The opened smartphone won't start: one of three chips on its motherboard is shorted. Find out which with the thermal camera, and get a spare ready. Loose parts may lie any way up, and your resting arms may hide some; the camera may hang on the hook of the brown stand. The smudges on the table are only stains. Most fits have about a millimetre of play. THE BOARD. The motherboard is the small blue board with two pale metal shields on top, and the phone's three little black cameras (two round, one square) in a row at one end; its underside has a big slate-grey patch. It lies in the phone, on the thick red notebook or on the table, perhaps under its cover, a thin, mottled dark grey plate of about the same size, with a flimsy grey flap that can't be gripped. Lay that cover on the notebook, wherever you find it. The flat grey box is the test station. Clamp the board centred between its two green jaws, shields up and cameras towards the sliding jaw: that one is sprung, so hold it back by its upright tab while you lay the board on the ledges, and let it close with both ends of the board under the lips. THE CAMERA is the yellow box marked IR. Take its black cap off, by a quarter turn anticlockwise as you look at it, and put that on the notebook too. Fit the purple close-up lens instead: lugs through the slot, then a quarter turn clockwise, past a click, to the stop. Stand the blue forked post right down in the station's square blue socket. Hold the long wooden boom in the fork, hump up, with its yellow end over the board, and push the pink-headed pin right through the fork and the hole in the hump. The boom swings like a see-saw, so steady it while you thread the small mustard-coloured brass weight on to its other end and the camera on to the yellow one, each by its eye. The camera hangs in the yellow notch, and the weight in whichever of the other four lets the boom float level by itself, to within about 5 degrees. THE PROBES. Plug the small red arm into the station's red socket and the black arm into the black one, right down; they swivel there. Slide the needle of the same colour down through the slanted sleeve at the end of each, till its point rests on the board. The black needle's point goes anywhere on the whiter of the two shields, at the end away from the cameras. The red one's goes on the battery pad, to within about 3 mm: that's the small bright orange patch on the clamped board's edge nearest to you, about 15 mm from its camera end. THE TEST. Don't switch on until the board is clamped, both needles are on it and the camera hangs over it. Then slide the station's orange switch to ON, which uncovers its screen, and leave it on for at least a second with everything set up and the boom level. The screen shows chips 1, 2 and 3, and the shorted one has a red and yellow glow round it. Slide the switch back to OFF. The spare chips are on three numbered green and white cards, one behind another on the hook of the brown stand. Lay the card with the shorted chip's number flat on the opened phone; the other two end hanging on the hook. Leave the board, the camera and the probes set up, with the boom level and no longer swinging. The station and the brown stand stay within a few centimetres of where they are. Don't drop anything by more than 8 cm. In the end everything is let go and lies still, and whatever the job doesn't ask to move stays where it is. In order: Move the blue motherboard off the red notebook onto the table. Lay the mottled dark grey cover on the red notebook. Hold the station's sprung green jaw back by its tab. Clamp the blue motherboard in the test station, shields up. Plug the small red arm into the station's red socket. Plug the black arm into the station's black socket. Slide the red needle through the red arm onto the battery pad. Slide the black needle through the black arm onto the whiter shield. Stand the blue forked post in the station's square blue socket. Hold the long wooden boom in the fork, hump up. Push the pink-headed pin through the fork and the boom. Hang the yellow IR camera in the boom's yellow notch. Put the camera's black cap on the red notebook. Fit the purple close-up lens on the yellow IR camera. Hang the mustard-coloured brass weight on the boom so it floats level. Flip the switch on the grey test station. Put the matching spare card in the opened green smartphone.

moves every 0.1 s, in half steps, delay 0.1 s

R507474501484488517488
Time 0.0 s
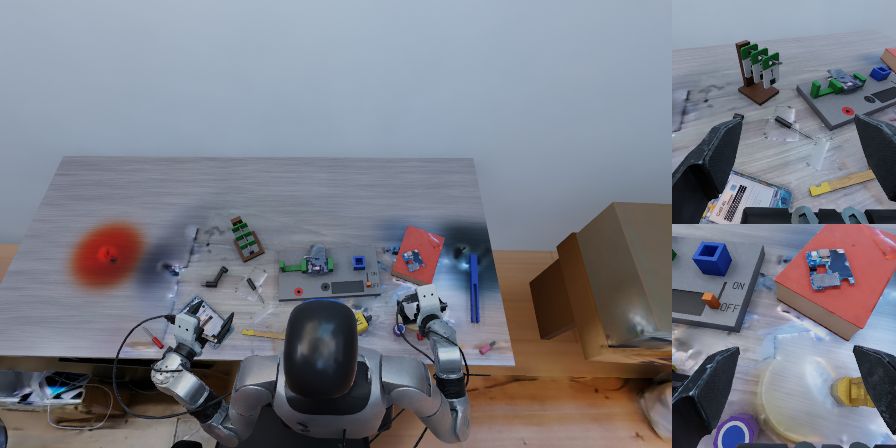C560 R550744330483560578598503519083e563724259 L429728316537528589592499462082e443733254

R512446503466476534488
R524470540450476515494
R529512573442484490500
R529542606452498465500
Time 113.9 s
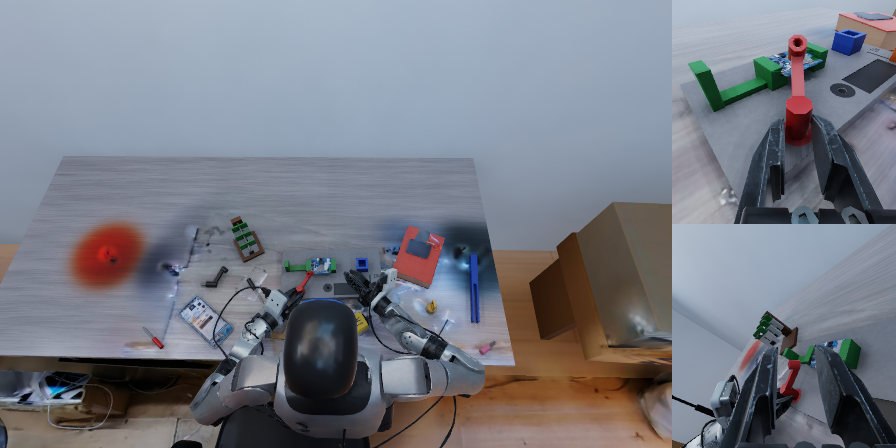C560 R508728342436502577550577539025e571718278 L475759338561525575578501437017e430727265

L504504498
L504504498
L504504498
L504504498
L504504498
L500500500
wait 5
L500500500500498500516
L500500500502498499516
L500500500502500499513
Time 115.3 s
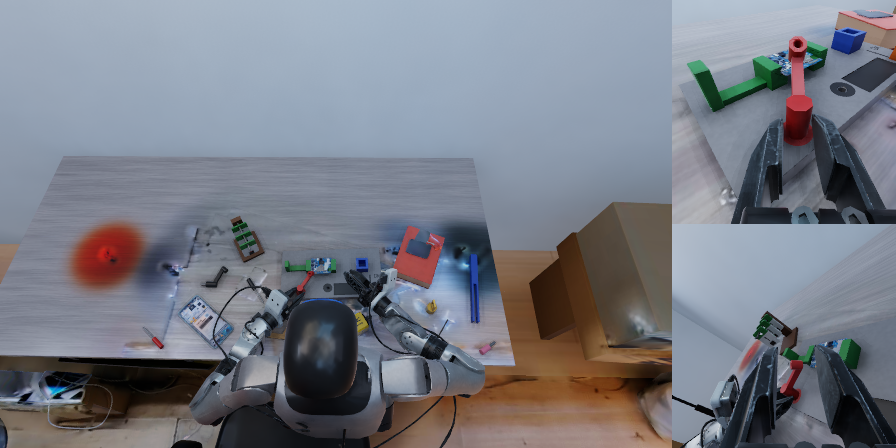C560 R508728342436502577550577539025e571718278 L475760338561526575578501437030e430727265

hold
hold
hold
hold
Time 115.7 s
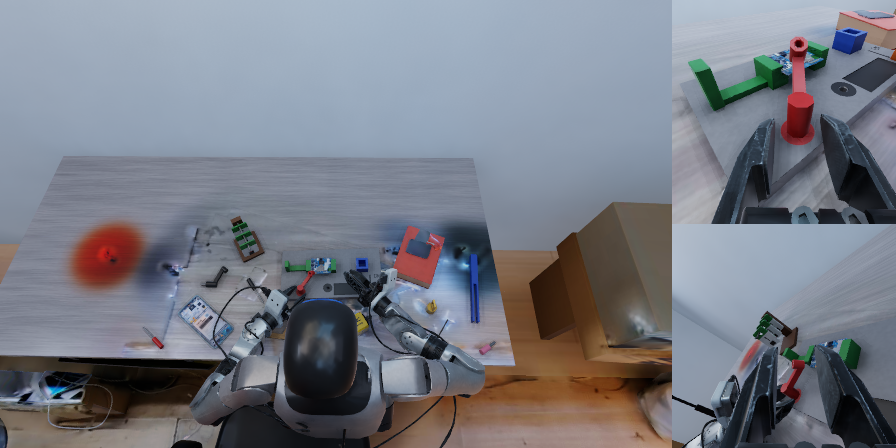C560 R508728342436502577550577539025e571718278 L475760338561525575578501437031e430727265

hold
hold
hold
hold
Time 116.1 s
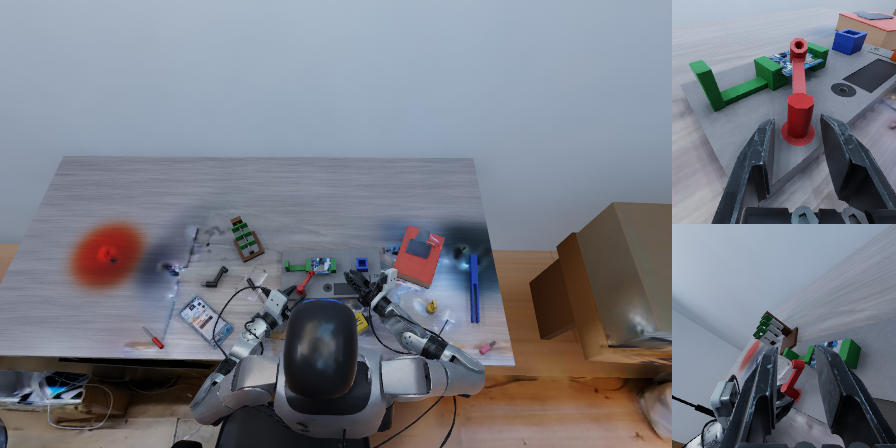C560 R508728342436502577550577539025e571718278 L475760338561525576578501437031e430727264

L488496484
L476490469
L466484461
L465480464
L429482486496476500507
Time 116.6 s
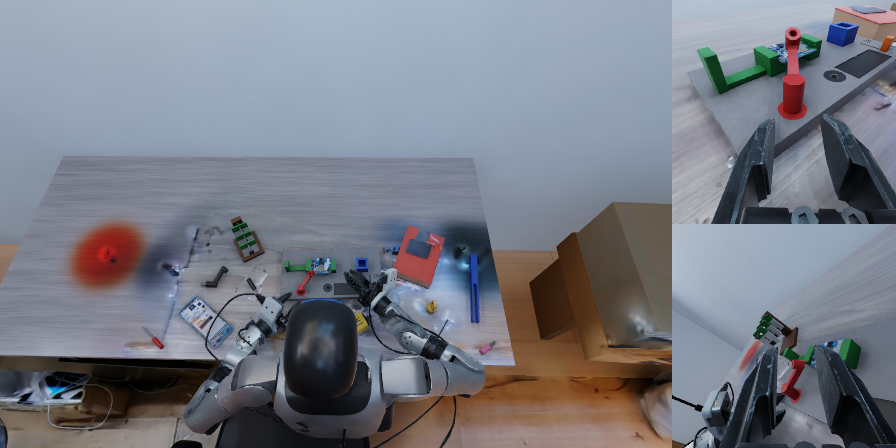C560 R508728342436502577550577539025e571718278 L470759331561527575577501437031e427722259

L393490508490452503507
L370496521486436503500
L362498522484432503500e503482470
L360500519482432504500e504488476
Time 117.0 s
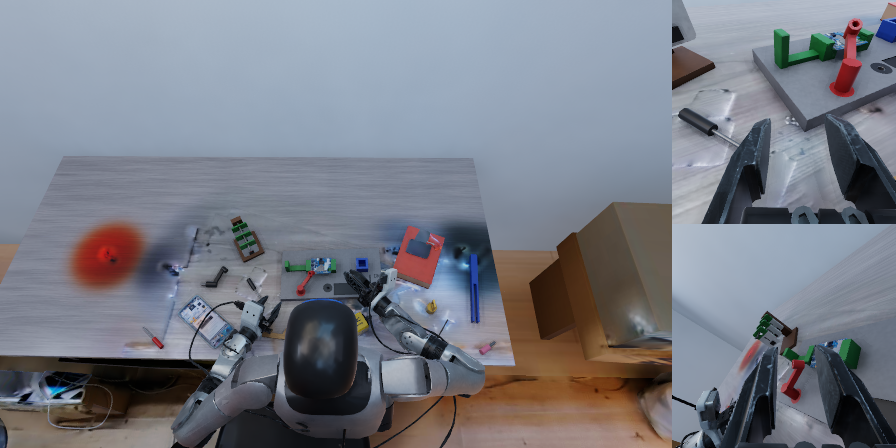C560 R508728342436502577550577539025e571718278 L451759332534534587593499464038e426717254

L358502518483434506500
L358504515481434507500
L357504512480432505500
L356506510480432505500
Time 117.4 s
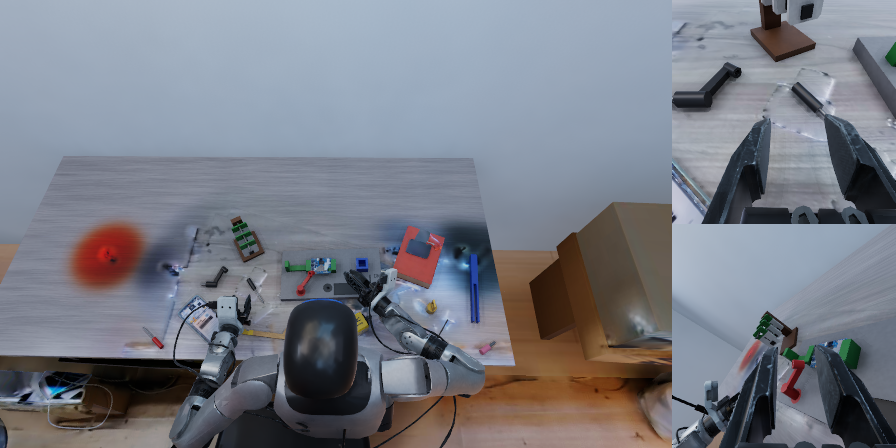C560 R508728342436502577550577539025e571718278 L432759334502543590600500498038e426716252

L355506508480432505500
L401506501486454503500
L449502496492478502500e501506506
L479498494496492502500e504506498
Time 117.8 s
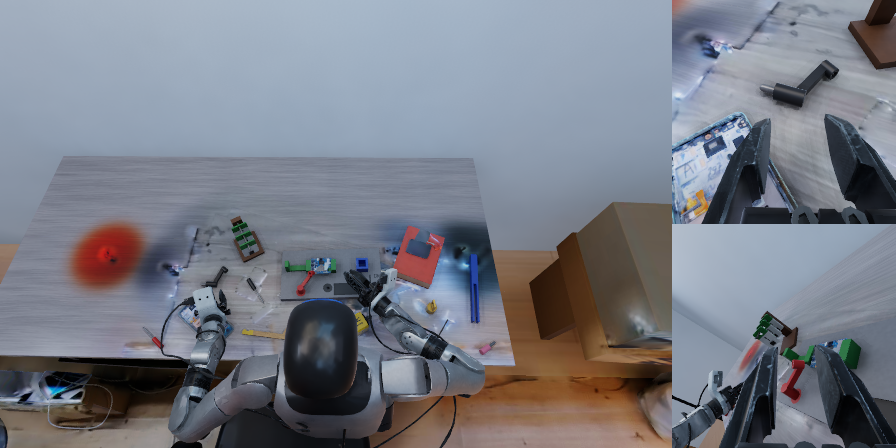C560 R508728342436502577550577539025e571718278 L413760336473552581595503530038e424717256

L486494498
L489492501
L489492501
L489492501
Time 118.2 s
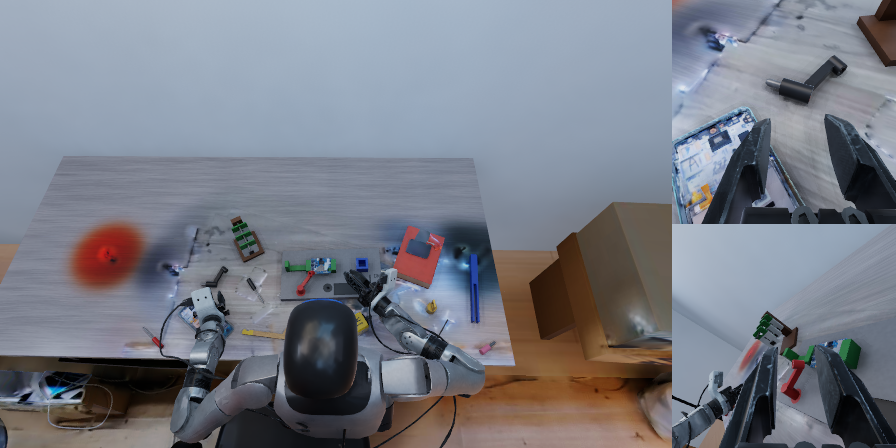C560 R508728342436502577550577539025e571718278 L413761336472553580595502532038e425718256

L489492501
L489492501
L491492500
L493494499
L496496500
L496498500
